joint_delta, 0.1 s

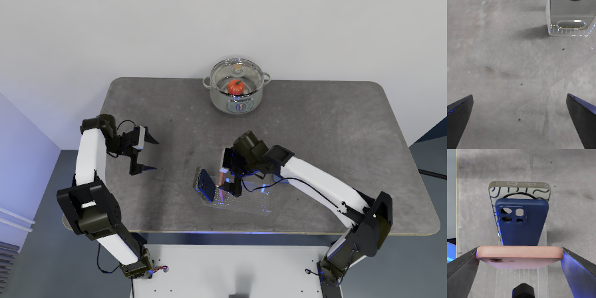R joints 47 95 84 -45 -19 -28, 254 47 184, 8 60 -79, 99 -14 -1, 74. L joints 16 100 87 -77 40 110, 340 284 166, 15 -64 -76, -98 -1 -18, 87. Camera -89 50 925, 52 0 -86, 0 -100 1

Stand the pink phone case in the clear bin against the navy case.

R508516485533511513459 L513529525450496549501
